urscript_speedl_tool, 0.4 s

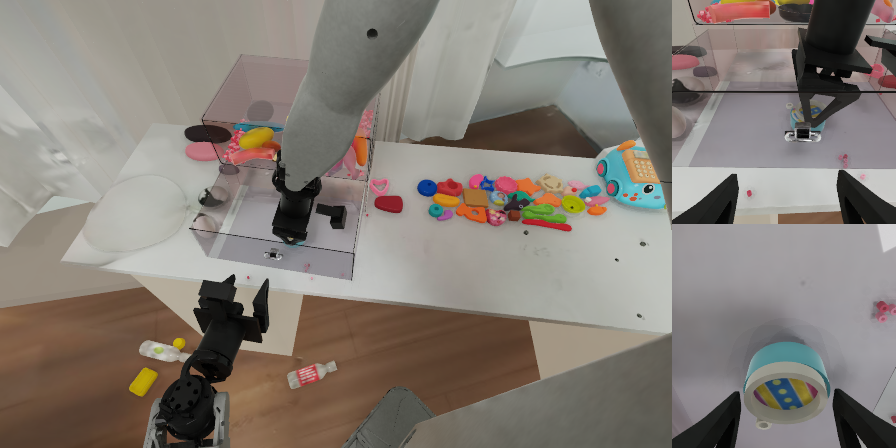R -98 607 400, -17 99 3, -16 0 -99, 58. L -158 548 248, 17 25 95, 99 -1 -17, 61. Base. Head -45 55. Camera 651, 0 82 57, 100 0 0

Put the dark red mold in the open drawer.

speedl(in_tool([0.008, -0.013, -0.183, 0.03, -0.02, 0.00]), a=5) # right
rq_move(87) # right
speedl(in_tool([0.000, 0.000, 0.000, 0.00, 0.00, 0.00]), a=5) # left
rq_move(77) # left
set_base([0.000, 0.000, 0.004])
set_head([0.00, 0.00])
